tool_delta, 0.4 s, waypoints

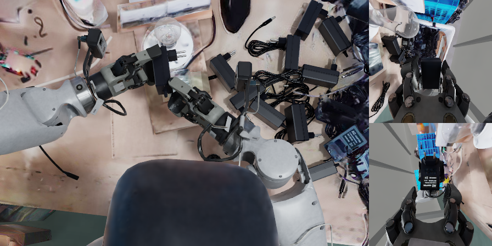R -20 1062 251, -76 12 64, 4 99 -14, 69. L -54 1073 316, 88 3 47, -5 -98 17, 53. Camera 1280, 0 99 17, 100 0 0

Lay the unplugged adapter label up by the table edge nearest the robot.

R499500525500500500501 L500500500500500500459
